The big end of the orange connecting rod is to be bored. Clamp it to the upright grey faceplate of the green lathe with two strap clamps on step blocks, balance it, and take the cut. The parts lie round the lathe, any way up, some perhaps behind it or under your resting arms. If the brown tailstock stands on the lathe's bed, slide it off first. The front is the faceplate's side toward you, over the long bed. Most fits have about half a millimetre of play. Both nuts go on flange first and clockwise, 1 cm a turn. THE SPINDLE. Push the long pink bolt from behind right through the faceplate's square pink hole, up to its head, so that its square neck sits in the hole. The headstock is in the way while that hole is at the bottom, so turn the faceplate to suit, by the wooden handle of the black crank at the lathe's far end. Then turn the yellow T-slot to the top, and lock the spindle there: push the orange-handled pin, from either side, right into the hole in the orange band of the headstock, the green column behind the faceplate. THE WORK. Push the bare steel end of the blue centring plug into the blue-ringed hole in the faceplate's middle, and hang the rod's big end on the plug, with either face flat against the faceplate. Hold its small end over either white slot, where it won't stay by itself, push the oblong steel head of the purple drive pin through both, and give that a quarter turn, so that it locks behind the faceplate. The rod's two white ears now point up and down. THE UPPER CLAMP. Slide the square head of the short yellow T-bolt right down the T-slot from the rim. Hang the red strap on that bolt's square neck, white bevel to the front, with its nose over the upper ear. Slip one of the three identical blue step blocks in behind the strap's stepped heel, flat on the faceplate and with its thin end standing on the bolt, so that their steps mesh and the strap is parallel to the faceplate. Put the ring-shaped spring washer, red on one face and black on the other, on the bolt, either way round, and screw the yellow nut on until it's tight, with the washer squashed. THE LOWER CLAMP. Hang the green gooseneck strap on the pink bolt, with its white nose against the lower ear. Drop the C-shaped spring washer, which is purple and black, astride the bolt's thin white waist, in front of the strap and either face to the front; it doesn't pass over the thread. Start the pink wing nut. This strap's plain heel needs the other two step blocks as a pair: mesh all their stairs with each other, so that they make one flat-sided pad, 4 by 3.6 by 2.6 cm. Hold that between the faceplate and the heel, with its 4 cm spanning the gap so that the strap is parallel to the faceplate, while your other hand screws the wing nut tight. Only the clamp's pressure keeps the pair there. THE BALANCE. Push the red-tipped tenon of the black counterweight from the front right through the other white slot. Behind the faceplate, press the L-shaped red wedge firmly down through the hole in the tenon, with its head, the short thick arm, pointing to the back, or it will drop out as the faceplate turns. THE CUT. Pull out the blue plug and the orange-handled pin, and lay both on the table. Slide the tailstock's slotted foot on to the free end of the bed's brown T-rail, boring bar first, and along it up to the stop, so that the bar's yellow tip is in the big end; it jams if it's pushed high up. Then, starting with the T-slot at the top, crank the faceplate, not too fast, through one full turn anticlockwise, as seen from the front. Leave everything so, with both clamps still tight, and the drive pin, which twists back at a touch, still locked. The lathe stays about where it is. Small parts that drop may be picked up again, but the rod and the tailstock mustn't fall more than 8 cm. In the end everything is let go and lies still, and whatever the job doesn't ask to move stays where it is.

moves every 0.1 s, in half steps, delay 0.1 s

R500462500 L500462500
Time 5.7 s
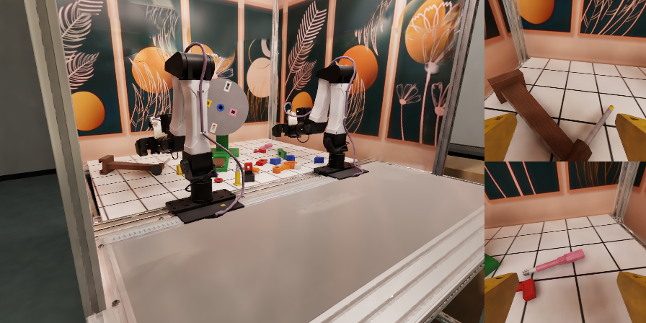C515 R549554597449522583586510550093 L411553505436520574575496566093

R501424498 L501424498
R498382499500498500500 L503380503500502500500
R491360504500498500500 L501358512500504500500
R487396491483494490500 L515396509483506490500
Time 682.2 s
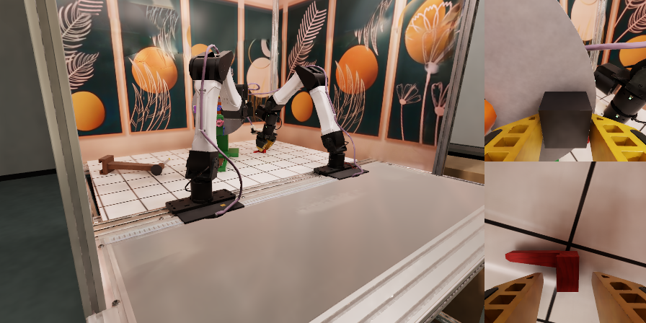C515 R527579594479597514564503576037 L498520559502502600600498498038

R500500500500500500480 L501502504
R500500500500500500492 L501502504
R500500500500500500492 L501502504
R500500500500500500491 L501502504
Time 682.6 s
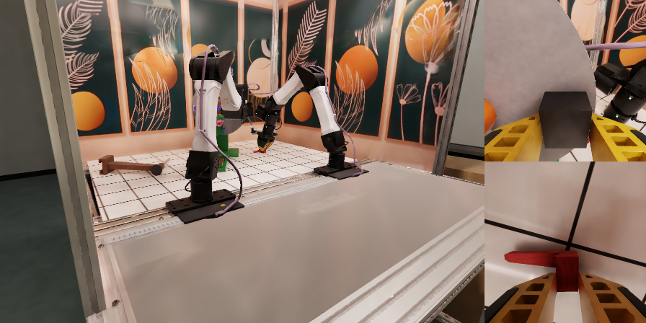C515 R527579594479597515565503576019 L498520559502502600600498498038

L501502504
L501502504
L501502504
L501502504
L501504504
L501502504
L501502504
L501502504
R500470502500498502490 L501502504500500500522
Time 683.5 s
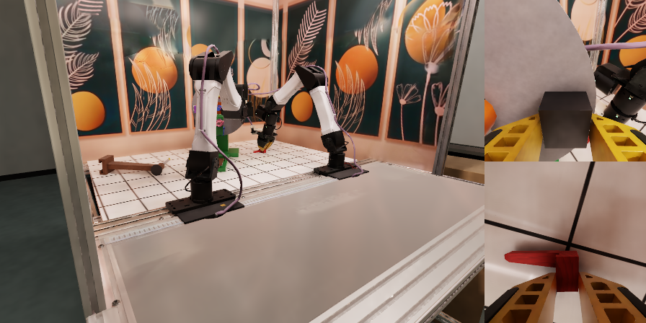C515 R527579594479597515565503576019 L498520559502502600600498498038

R500442502499496504490 L501502504500500500522
R498412507505488511490 L501504481498500500515
R493384514511478518490 L501512454
R491380513513476519490 L501514446
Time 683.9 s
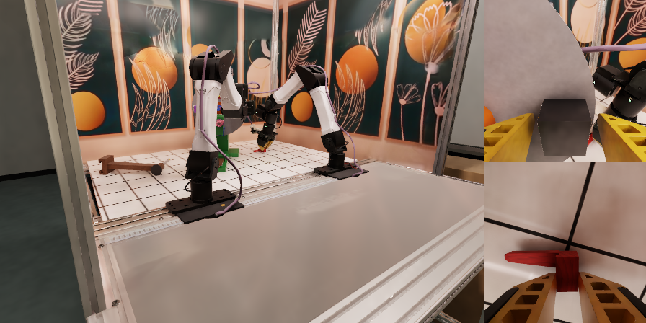C515 R527577594479597514563502577019 L498519559502501600600498498058

R490374517517470527490 L501500421494500500500
R492380517520464528490 L505478406493500498500
R495404512514468523490 L508476417493498498500
R492402510519466524490 L496478419481496499493
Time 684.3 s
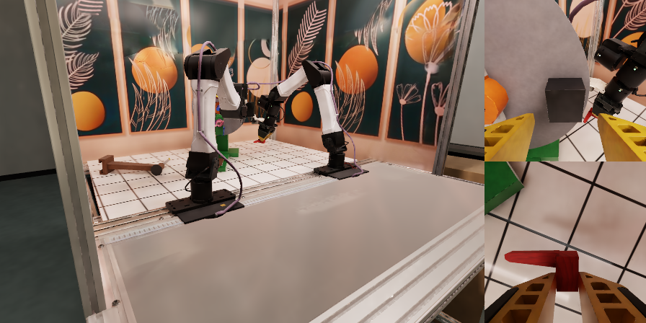C515 R526565596469594518554502584019 L499519550503503600600498497058

R490398511523462527490 L484492420467492500493
R491392513528460530490 L458502418461492502492
R491392515530462529490 L439496423465492501495
R491402513530464529490 L430500435469492502500
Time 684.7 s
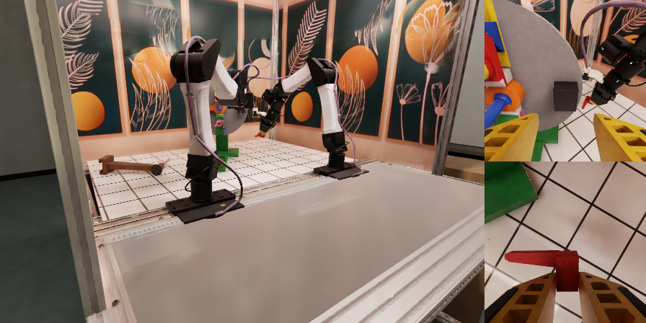C515 R526557598460589519541499591019 L497511540503511599600495498049

R490416509530464527490 L419518449472496503500
R492420508529466526490 L417528457476502504500
R494420508531468525490 L422532460481506505500
R494410510536464528490 L432546478485510508500
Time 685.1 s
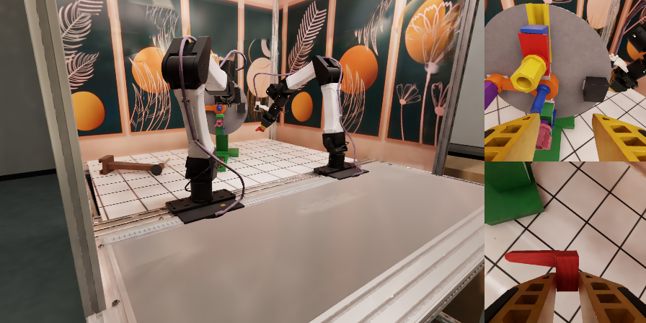C515 R526550599450584522529493595019 L482509535497520598600494504047

R496404509543462530490 L447560495486514510500
R497402511547458531490 L473560499486514510500
R494400510549458531490 L500546498490514509500
R489402507552456532490 L517532494494512508500
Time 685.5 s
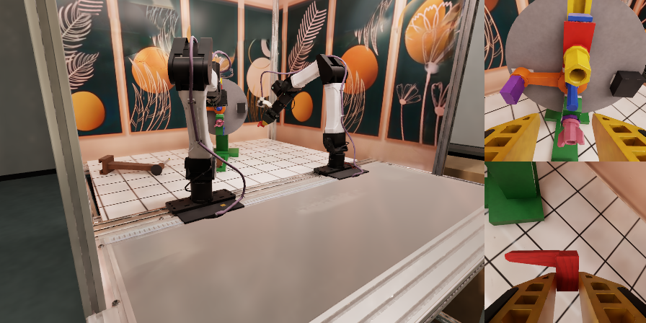C515 R527544600440576525517482597019 L471513535498524597600495504047

R485402504554456532490 L514528490496510507500
R479402499554456532490 L510528491496506507500
R474398496555458531490 L510528491495506505500
R466396490556456533490 L506520492497504505500
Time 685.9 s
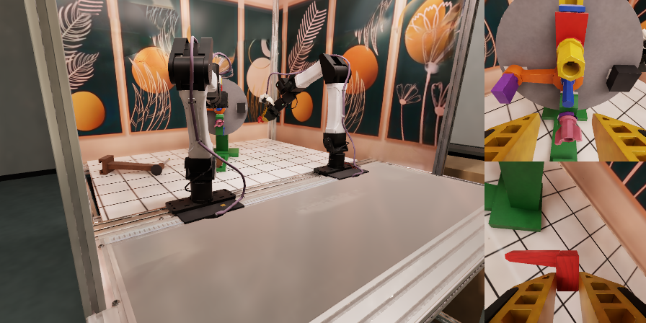C515 R525538601429565526504466594019 L472515534501526597600496500047

R463394485556456533490 L503504495
R460390481556456533490 L501496498
R459388477557456531490 L500492498
R457386470557456531490 L500492498
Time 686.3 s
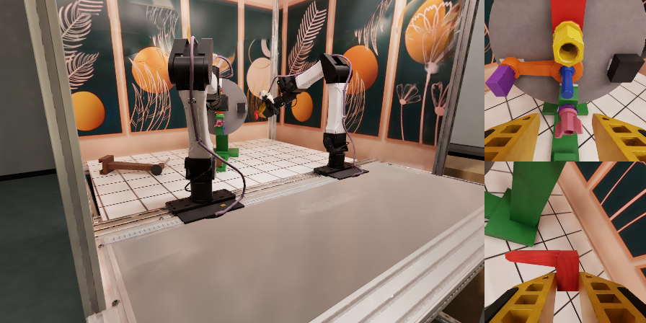C515 R520531601418552525493449586019 L472517534502528596600498499047

R457386461557456531490 L500492498
R455384454557454531490 L500492498
R453384446557454531490 L500492498
R456386443557454531490 L500492498
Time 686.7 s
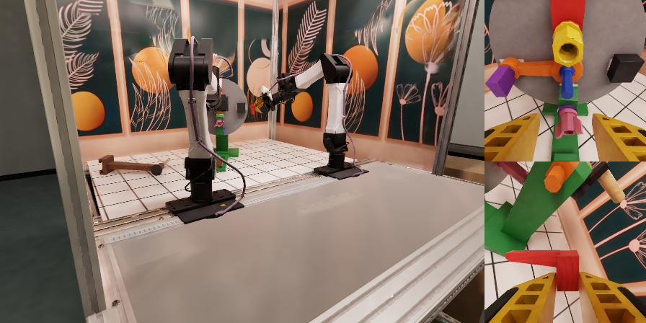C515 R514523599410539520486433573019 L472517534502528596600498499047

R460384440557454531490 L500494498
R464386439557456531490 L500494498
R467384436557456531490
R469384434559456530490
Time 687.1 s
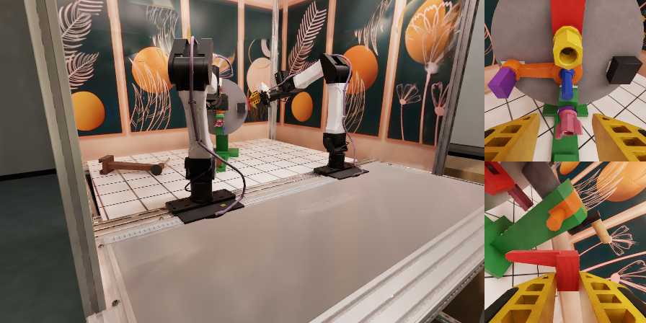C515 R508515593404528510482419556019 L472516534502527596600498499047

R470384431560456532490
R473384428560458532490
R475386428560458534490
R479392427560458534490
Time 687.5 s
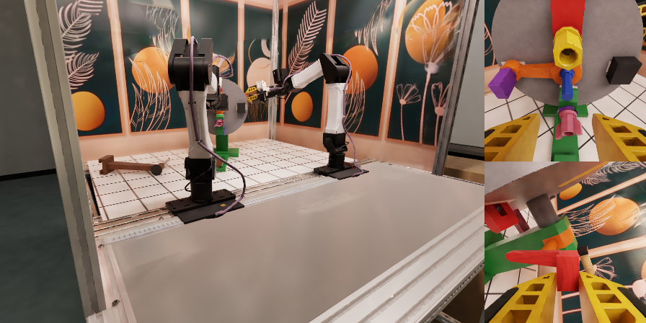C515 R502508586402518497482409537019 L472516534502527596600498499047

R484398428558460535490
R491412442549468529490
R495438450543474524490
R499458457537478522490
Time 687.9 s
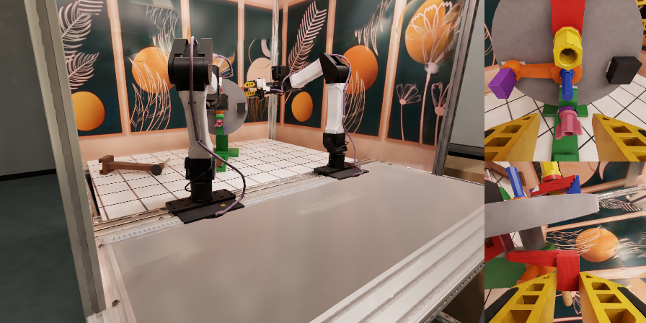C515 R498501578402509485489402517019 L472516534502527596600498499047

R500468461532480519490
R502486468524484514490
R504496476517488510490
R506502482514492507490
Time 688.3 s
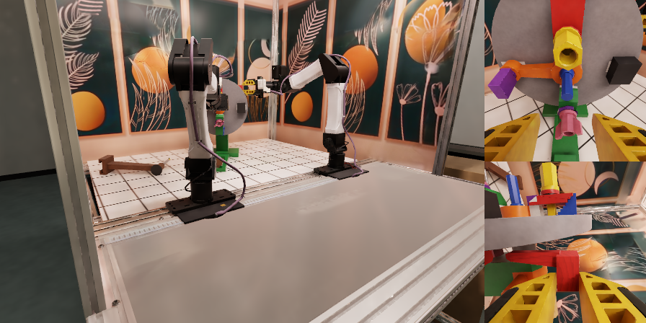C515 R498499575402504480494400506019 L472516534502527596600498499047

R504504484512494505490
R505504486510494506490
R503506487509494504490
R503500489509494504490
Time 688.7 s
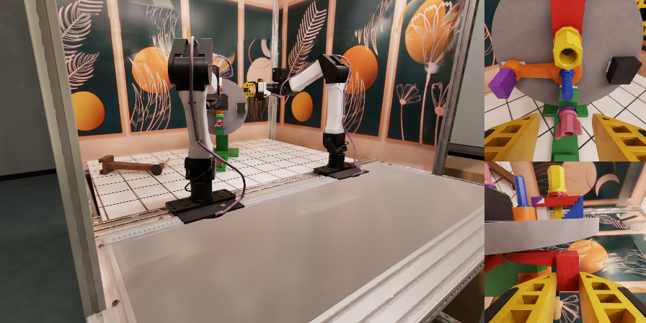C515 R498501574402504480495400505019 L472516534502527596600498499047

R501496489509494504490
R501494489507494504490
R501494489507494504490
R502494491507494504490
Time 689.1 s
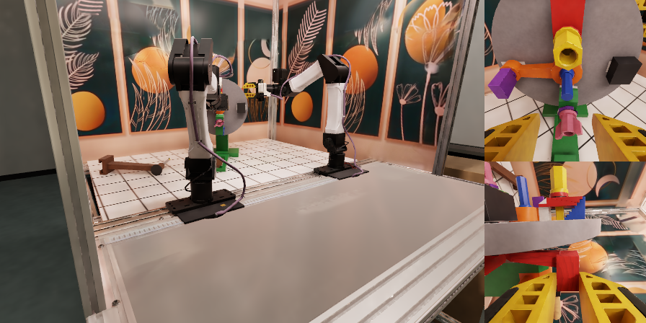C515 R498502574402504480495400504019 L472516534502527596600498499047

R502494491507494502490
R502496491505494503490
R502496493
R501496496
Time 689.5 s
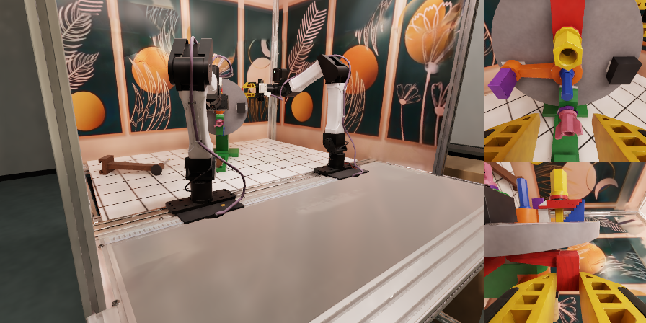C515 R498501574402503478497400501019 L472516534502527596600498499047

hold
hold
hold
hold
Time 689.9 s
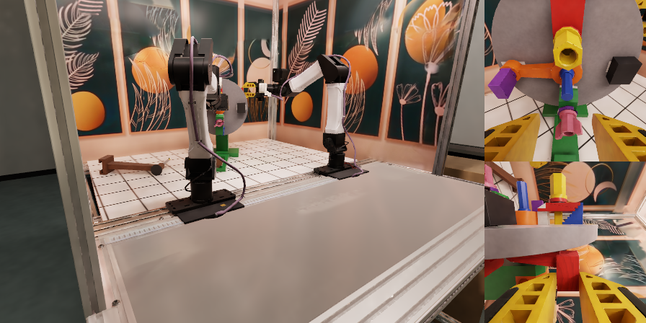C515 R498501573403503477497400500019 L472516534502527596600498499047

R500506500
R502510500
R501516498
R501518498
R500516498
R500514500
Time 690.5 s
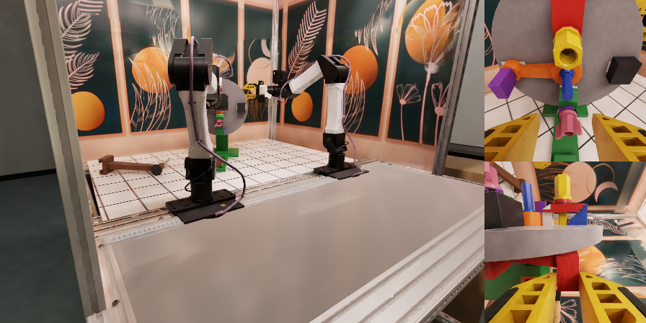C515 R499503573403503477497400501019 L472516534502527596600498499047

R500514500
R500518500
R500512500
R500512500
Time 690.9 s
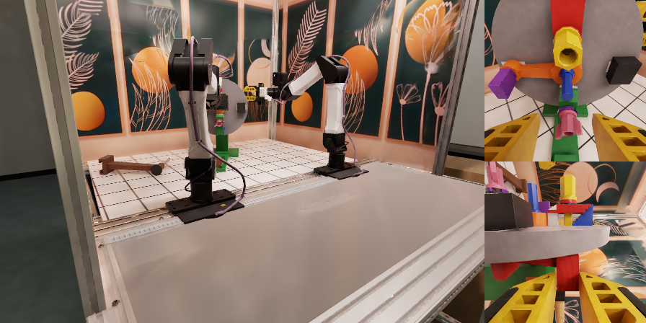C515 R499506572403503477497400501019 L472516534502527596600498499047

R500514502
R500512502
R500516502
R500518502
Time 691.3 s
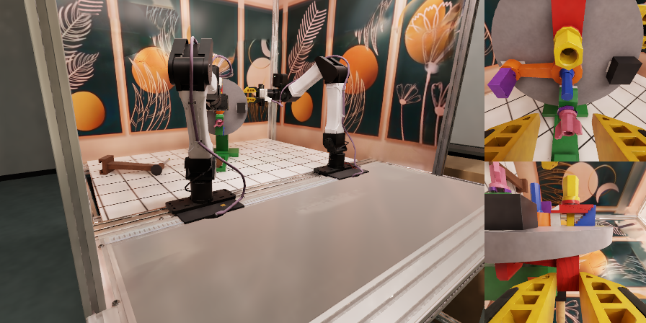C515 R499507572403502477498400499019 L472516534502527596600498499047

R500518502
R500516502
R499514502495502497490
R499514502495502495490
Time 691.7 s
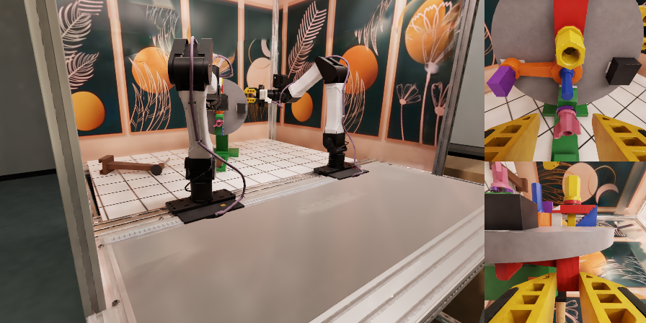C515 R499507572403502477499400498019 L472517533502527596600498499047

R499514502495502495490
R499514502495502495490
R499514502495502495490
R499512502495502495490
R500512502495502497490
R500512500495500497490
R500510500
hold
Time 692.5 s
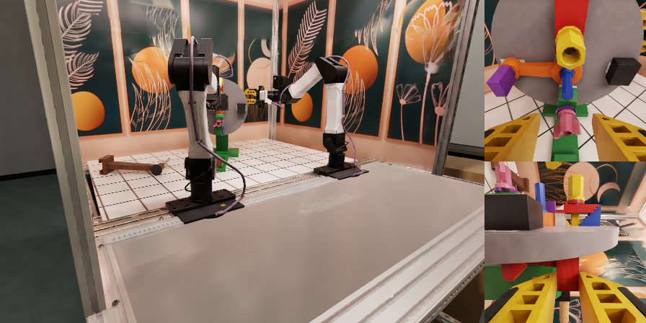C515 R499509572403502477498400500019 L472517533502527596600498499047

R500496502
R500494502
R500494502
R500494502
R500494502
R500494500
R500494500
R500494500
R500494500
R500494500
R500494500
R500494500
R500494500
R500494500502500500514
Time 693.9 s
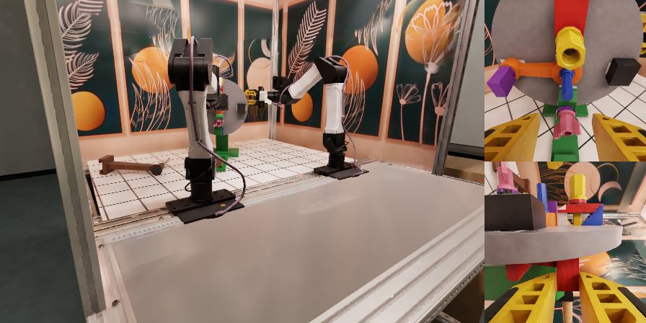C515 R499510572403503477497400501019 L472516534502527596600498499047

R500494500502500500507
R500494500
R500490500
R500490500505500503500
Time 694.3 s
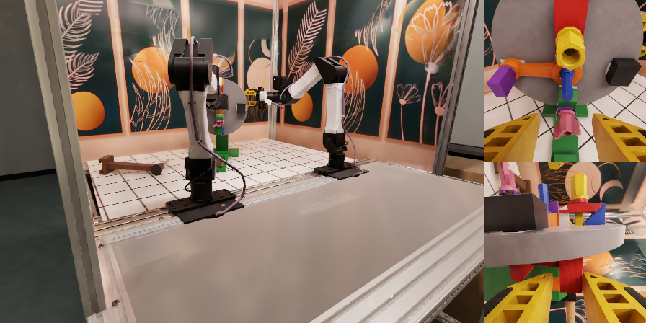C515 R499510572403504477496400503026 L472516534502527596600498499047

R500492500505500503500
R500492500
R517492504
R533494508
R537494507
R539496507
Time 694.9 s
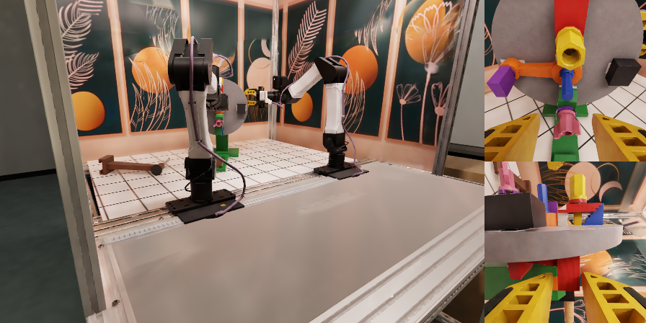C515 R500510573403503477496400502026 L472516534502527596600498499047

R531494498504500501509
R523494492502498501509
R518496489502498501506
R516500492
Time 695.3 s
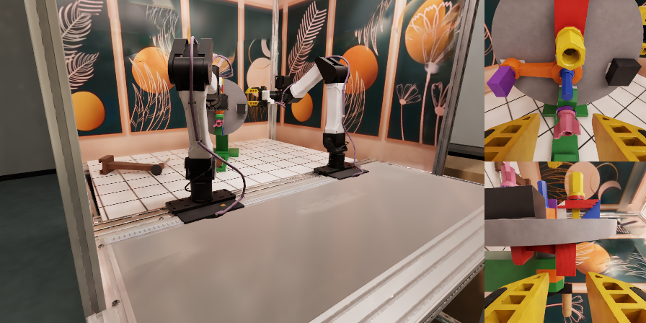C515 R502509574403503477496400501034 L472516534502527596600498499047

R517500494
R515500494
R509510494500502502540
R500518494500500502540
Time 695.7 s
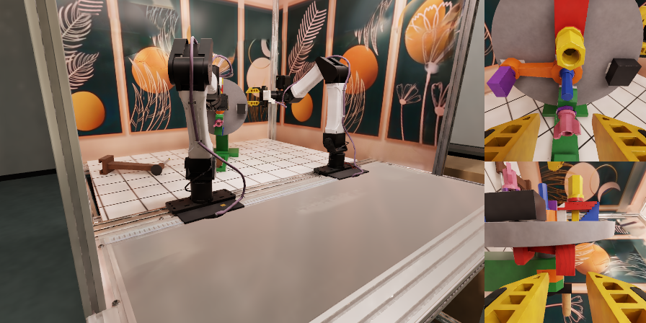C515 R503509574403503476496400501043 L472516534502527596600498499047

R495524495500500502527
R491520498502500501507
R489518499
R488522501
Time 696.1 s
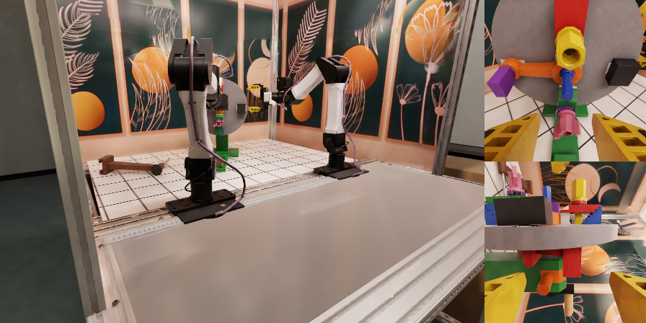C515 R504511573403503476497400500079 L472516534502527596600498499047

R488528501
R486534502
R484534502
R484532502
